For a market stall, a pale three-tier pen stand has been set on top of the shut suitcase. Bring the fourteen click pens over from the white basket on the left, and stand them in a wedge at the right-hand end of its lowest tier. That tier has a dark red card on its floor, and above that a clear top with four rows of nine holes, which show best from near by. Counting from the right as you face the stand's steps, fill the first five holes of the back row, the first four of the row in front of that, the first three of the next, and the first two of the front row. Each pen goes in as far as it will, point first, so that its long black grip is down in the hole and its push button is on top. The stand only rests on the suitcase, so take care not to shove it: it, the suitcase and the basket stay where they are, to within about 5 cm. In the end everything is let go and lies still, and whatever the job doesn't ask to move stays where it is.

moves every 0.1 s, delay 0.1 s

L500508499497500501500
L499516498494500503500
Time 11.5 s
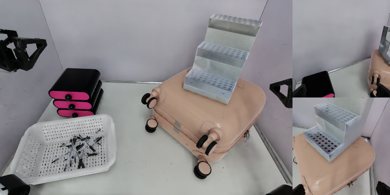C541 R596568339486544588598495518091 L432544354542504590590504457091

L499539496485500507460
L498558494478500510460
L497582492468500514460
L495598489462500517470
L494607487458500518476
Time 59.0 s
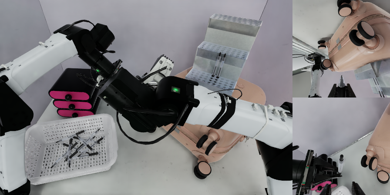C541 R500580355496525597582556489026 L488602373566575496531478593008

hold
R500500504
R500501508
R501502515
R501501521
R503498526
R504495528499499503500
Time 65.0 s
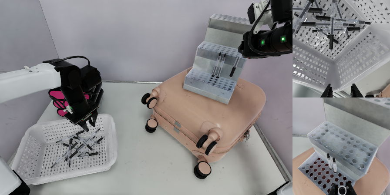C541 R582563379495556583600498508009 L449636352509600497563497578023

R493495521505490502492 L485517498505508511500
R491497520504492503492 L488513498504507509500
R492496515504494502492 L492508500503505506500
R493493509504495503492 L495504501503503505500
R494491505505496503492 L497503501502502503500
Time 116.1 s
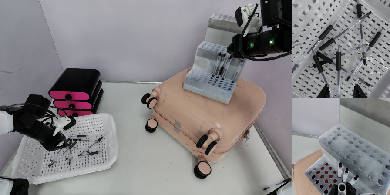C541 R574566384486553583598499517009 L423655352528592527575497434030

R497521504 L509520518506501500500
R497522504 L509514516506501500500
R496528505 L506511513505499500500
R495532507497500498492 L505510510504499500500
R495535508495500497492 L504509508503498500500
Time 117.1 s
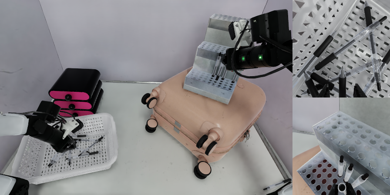C541 R573577386486555583598499517009 L426665358530591530573498432030

R500508502495500499492 L501504502
R500507501497500500492 L500503501
R500507501497501500492 L500503500
R500508501497501500492 L500503499
R500507501497501500492 L500503499
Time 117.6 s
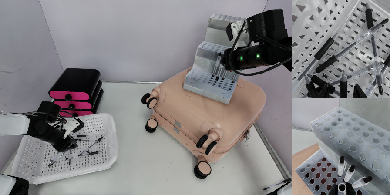C541 R573578386486557581598499518009 L427666358530591530574499432030

R500507501 L500503499
R500505500
R500503500
R501501499
hold
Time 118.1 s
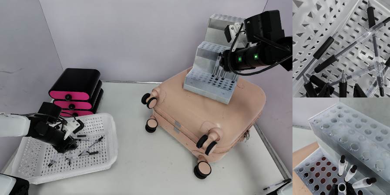C541 R573580387487559580598499517009 L427666358528591531575500433030

hold
hold
R500500499500500499514 L500500500500501500470
R501500500500500499508 L500500500500501500470
R501500500500500499507 L500500500500501500483
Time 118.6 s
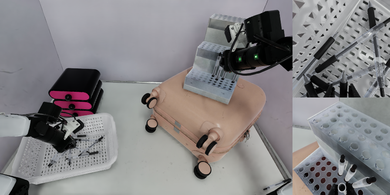C541 R573580386487560579599499517014 L427666358528591531575500433013

R500498501 L500500500500501500493
R499497502 L500500500500501500493
R499497502 L500500500500501500493
R499497502
R500495499
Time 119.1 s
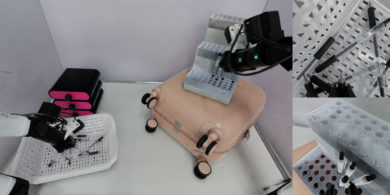C541 R573581386488560579599498517017 L427666358528591531575500433008

R500493497
R501489490 L499495499
R502484483 L499489498
R500481477501500501500 L497476496
R499479473501501502500 L495462494
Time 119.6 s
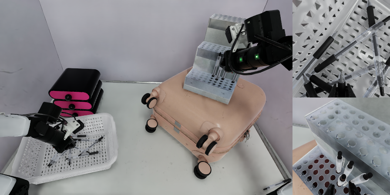C541 R574580385489561579599498516017 L427666357528591530574500433008

R486482471502504505500 L497448497
R476489472501507507500 L499443497
R461497473501512510529 L510441495495493495493
R452501475502516512529 L519440493491487490493
R446504478504520515519 L535437496483474481493
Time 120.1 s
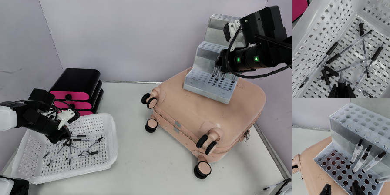C541 R561574374487557581599504513044 L428646359529589534575500434008

R444507481505522516500 L547436499477463474493
R445508482507524517500 L557441502469453468493
R446504482510524519500 L561449505462447465493
R447501481512522521500 L563456506456443465493
R448500481514521522500 L564458508452442466493
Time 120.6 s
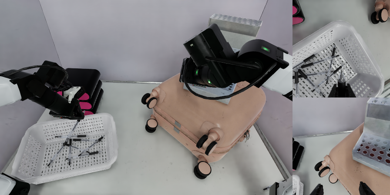C541 R536578367491551586598519499045 L445626363542586528589466471008

R449498481515518523500 L566458509449443468493
R448496482516516523500 L566457510446444470493
R453496484515513521500 L563459508445449474493
R457495486514511520500 L559461506446453478493
R465495488511509516500 L550465502450460483493
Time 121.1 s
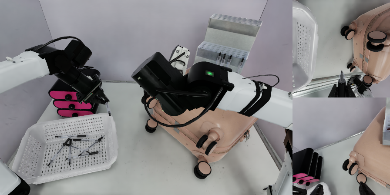C541 R512581359494536593590542490045 L470613371558580513567443548008

R470494489510507514500 L544468499454466487493
R477495491507505510500 L535473497461473491493
R482497492506504506500 L529477495467479493493
R489499500504503503500 L520483492475485496493
R493502507503503501500 L514486491481490497493
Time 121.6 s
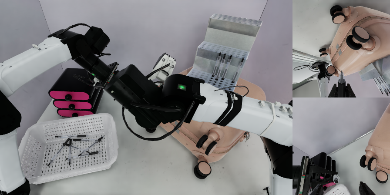C541 R500580356494527596582556490045 L486604375566575501535467588008

R497505514 L507489490487494498493
R498507519501502498500 L504491490491497498493
R499509522501501496500 L502493490493498498493
R499513523500500495500 L502493492495499498493
R496516517499499494500 L503492492496499498493
